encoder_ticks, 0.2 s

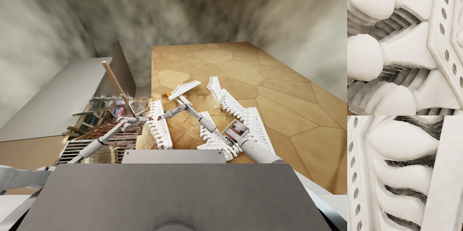R joints 146 -97 -142 -39 63 56 5, 633 117 166, 20 57 -79, 44 -78 -45, 78. L joints -95 -68 130 -104 -16 56 -53, 616 231 165, 49 -37 -79, 6 -89 45, 78. Torso joints 11. Base. Camera 114 -1 948, 59 0 -81, 0 -100 0
3707,944,430,1605,2760,2682,2104,78,967,1269,3526,864,1866,2689,1441,78,11,0,0,2048

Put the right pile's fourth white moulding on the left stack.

3707,946,430,1603,2763,2684,2102,78,968,1273,3526,861,1863,2688,1440,78,11,0,0,2048
